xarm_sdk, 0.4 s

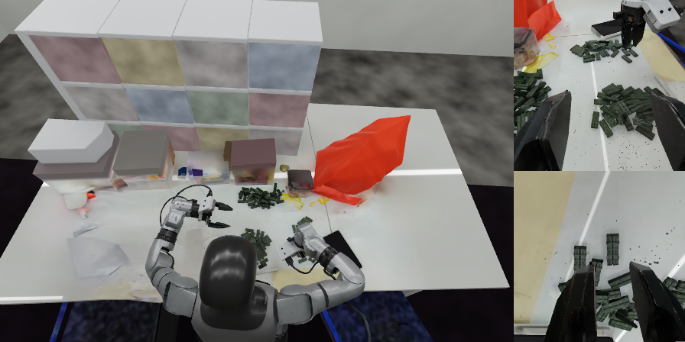R 226 -184 49, -2 2 -100, 85 52 0, 25. L 296 72 156, 0 -96 -28, -100 0 -1, 59. Camera -110 -48 1073, 55 3 -83, 7 -100 1
right.set_servo_cartesian([226.3, -183.7, 49.3, -179.8, -1.8, 121.3])
right.set_gripper_position(262)
left.set_servo_cartesian([295.7, 72.2, 156.0, -178.9, -73.6, -91.2])
left.set_gripper_position(629)

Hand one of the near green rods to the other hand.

right.set_servo_cartesian([231.0, -182.6, 51.1, -179.6, -0.7, 123.4])
right.set_gripper_position(260)
left.set_servo_cartesian([297.0, 68.4, 162.9, -175.0, -74.6, -96.6])
left.set_gripper_position(623)
